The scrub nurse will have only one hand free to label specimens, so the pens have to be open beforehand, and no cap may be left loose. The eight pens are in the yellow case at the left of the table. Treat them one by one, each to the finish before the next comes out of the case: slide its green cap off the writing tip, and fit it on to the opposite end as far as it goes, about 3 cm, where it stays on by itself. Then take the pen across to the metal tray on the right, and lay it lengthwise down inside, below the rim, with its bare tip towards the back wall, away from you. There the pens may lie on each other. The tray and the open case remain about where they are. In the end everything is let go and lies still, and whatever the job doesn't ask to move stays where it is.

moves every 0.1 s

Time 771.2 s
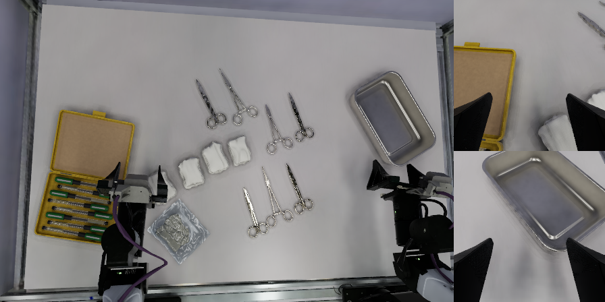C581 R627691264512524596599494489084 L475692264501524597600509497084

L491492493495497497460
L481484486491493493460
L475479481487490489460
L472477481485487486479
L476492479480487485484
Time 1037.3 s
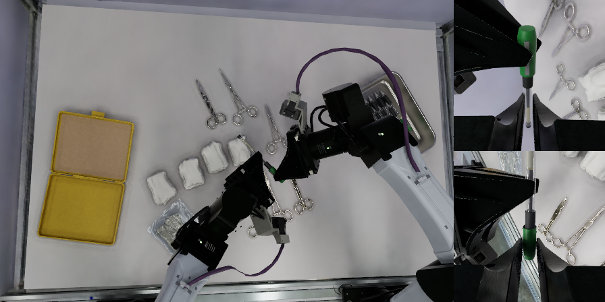C581 R548677254422559478545576546015 L544681266573540555472592471007

R500501499499500500486 L498501502
R500501499499500500486 L498501502
L499501502
L491501507500497501493
L484501513501494501493
L476501519501492501493
L469501523501489501493
R501502499 L469501522500490501493
R501502499 L475502517500492501493
L482502511499496500493
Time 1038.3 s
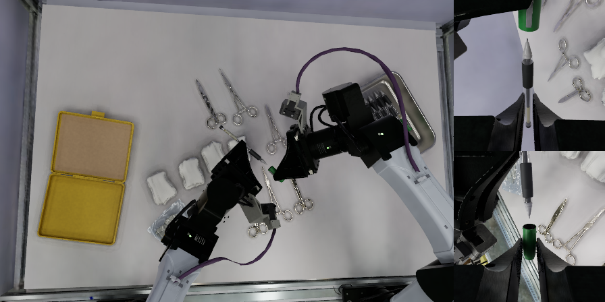C581 R548677254422559478544576547014 L535680273566540564475592469007

L484502509499497500493
L486502508
L491502505499499500493
L496502501484491485493
L500502499470483471493
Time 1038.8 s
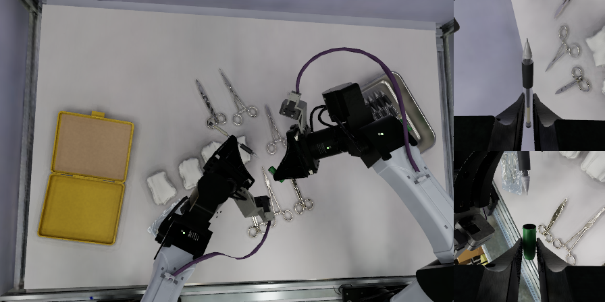C581 R548677254422559478544576547014 L529681275563540567482591463007

L501502499457475458493
L501499500451470451493
L501499499447468448493
L501503496444468446493
L502505494442468446493
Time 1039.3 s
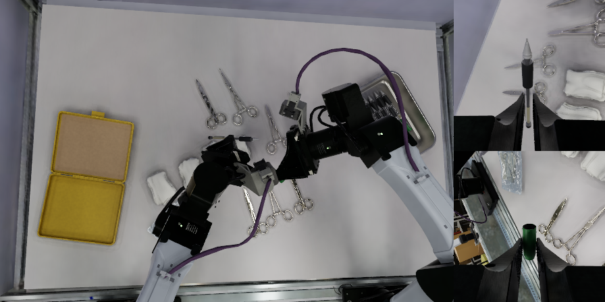C581 R548677254422559478545577546014 L529679277559538571548554431007

L504506494442469445493
L505507493441469445493
L506508493441469445493
L506507493441469445493
L507503494442469444493
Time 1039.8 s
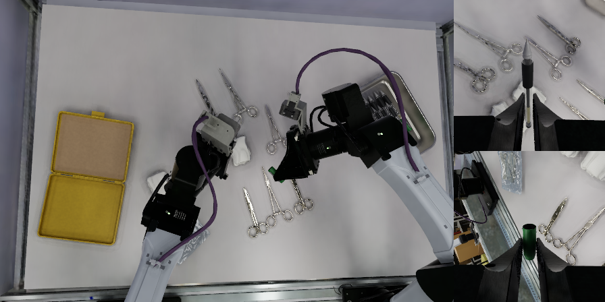C581 R548677254422559478545577546014 L528680276556544570583469453007

L507500495443468444493
L507498497444468444493
L506497497445468444493
L505500497445468444493
L506503495462474461493
